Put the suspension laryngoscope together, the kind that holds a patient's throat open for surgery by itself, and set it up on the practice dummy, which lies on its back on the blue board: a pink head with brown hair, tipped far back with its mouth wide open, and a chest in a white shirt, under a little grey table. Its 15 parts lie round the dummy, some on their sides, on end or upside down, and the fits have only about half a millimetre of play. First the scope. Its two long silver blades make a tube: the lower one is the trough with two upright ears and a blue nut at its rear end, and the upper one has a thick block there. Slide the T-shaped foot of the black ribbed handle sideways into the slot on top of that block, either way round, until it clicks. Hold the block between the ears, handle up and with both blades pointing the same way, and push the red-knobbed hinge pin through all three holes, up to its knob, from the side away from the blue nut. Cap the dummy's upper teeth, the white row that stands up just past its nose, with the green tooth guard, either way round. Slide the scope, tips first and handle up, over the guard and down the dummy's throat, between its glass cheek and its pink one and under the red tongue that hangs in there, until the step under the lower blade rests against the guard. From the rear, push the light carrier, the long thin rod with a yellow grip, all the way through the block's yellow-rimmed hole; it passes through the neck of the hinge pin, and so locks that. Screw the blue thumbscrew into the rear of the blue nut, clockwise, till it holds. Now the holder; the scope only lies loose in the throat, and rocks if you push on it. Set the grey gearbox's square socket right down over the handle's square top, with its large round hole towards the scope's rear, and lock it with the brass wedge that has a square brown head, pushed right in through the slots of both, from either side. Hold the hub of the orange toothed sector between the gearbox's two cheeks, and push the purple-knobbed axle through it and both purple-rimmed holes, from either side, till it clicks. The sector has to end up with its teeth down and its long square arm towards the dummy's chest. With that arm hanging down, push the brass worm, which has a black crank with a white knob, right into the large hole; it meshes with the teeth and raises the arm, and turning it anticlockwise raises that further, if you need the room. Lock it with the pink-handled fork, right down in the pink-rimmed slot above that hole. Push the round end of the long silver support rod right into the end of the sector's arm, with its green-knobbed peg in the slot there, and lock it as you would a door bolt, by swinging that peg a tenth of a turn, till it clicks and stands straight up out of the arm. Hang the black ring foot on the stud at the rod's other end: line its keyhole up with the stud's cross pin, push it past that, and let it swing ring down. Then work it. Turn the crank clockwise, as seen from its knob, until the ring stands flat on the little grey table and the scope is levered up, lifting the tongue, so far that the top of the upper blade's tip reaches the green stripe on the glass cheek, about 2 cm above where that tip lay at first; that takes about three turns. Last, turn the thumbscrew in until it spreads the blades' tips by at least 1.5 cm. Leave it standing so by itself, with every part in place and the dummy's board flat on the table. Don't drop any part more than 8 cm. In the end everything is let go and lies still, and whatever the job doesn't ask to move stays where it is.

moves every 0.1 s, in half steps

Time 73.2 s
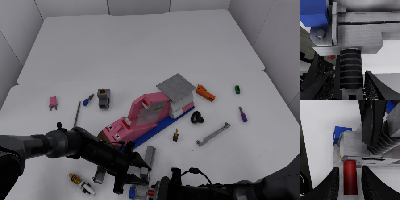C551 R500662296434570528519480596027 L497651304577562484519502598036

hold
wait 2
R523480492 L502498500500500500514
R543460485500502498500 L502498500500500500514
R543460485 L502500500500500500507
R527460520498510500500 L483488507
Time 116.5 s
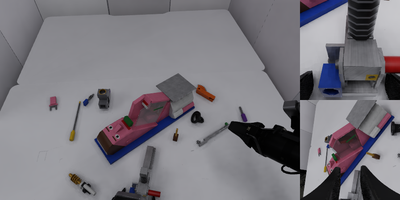C551 R549606318449547572570572502024 L490669298515555582598501481084

hold
L500500500502500500460
L500500500502500500460
L502500500500500500460
L502500500500500500460
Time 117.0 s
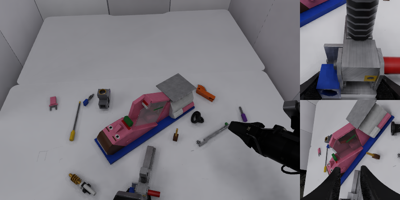C551 R549606318449547572570572502024 L490670298515555582598501481057

L500500500500500500460
L500500500500500500460
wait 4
L498462504
L493426508
L484396521496506502490
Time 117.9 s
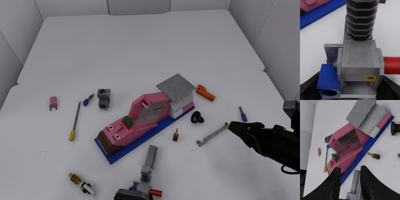C551 R549606318449547572570572502024 L492664298517557580598499480057

L469382538496510504490
L462380545500522506490
L467382544502530506490
L475378538510540503490
L483374533516546501490
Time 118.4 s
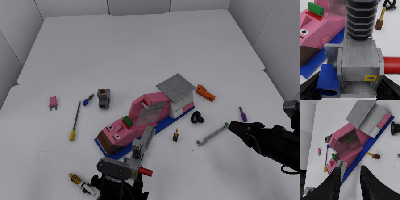C551 R549606318449547572570572502024 L485641306528560575594499465057

L486366527524546496490
L486360523529544494490
L484360519527538492490
L483358515525534492490
L479368516519528493490
